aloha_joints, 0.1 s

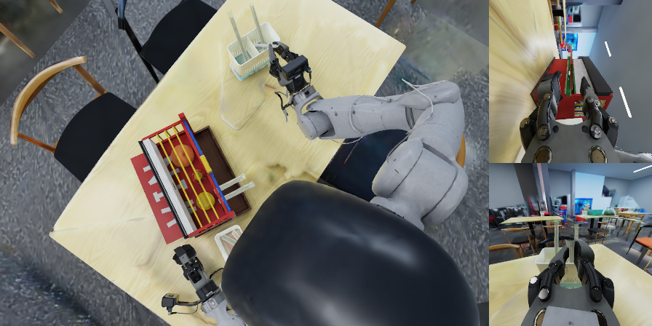R joints -84 -33 45 -88 -8 34 -66, 430 -449 183, 92 -33 22, -34 -94 0, 9. L joints 120 -95 -90 -91 4 -39 -18, 299 155 98, 95 -30 -1, 1 0 100, 33. Camera 196 -3 1179, 10 -13 -99, -80 -60 0
[2.094, -1.662, -1.567, -1.588, 0.068, -0.677, -0.320, 0.28, -1.474, -0.572, 0.778, -1.533, -0.141, 0.593, -1.151, 0.07]

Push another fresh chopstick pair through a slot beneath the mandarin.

[2.094, -1.662, -1.567, -1.588, 0.068, -0.677, -0.320, 0.27, -1.563, -0.415, 0.843, -1.768, -0.054, 0.692, -1.158, 0.03]
